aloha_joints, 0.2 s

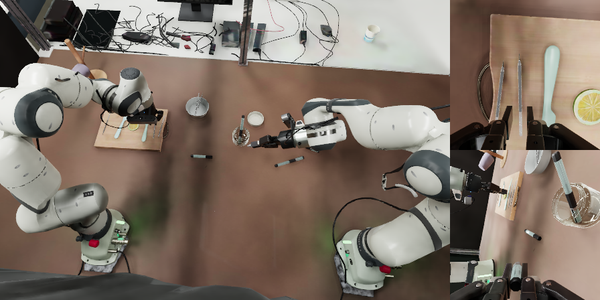R joints 26 11 11 -139 106 132 -72, 363 -71 166, -2 89 -45, 23 -43 -87, 14. L joints 22 16 -34 -137 19 150 148, 492 421 67, 0 1 -100, -9 100 0, 21. Camera -146 23 1168, 43 3 -90, 8 -100 1
[0.384, 0.285, -0.591, -2.388, 0.337, 2.616, 2.590, 0.24, 0.455, 0.192, 0.192, -2.427, 1.857, 2.310, -1.258, 0.16]

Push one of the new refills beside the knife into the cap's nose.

[0.380, 0.290, -0.588, -2.385, 0.344, 2.619, 2.585, 0.23, 0.455, 0.192, 0.192, -2.427, 1.857, 2.310, -1.258, 0.00]
